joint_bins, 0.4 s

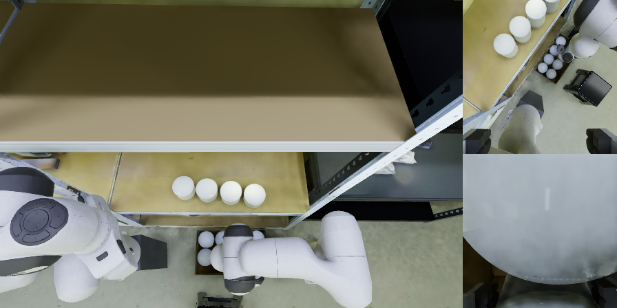R joints 12 99 -1 -104 -5 173 45, 7 -184 -408, 4 -49 -87, 100 10 0, 77. L joints 8 -77 -3 -154 -2 79 25, 33 224 442, 2 -2 -100, -81 -59 0, 78. Camera -23 -48 1092, 41 0 -91, 2 -100 1

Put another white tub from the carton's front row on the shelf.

131 91 129 83 128 135 130 218 128 128 128 128 128 128 128 255
